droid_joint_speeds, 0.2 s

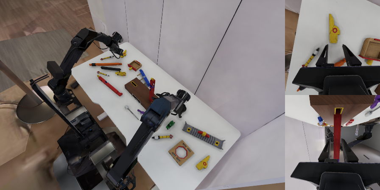R joints 8 141 -95 25 64 111, 434 -118 119, 1 90 -43, -100 1 0, 35. L joints 7 144 -103 19 6 -11, 538 416 50, 46 16 -87, 33 -94 0, 47. Camera 30 -471 900, 37 43 -82, 76 -65 0

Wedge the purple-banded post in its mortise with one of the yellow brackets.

[0.00, 0.00, 0.00, 0.00, 0.00, 0.00, 0.63, 0.03, 0.05, -0.07, 0.02, -0.01, 0.02, 0.52]
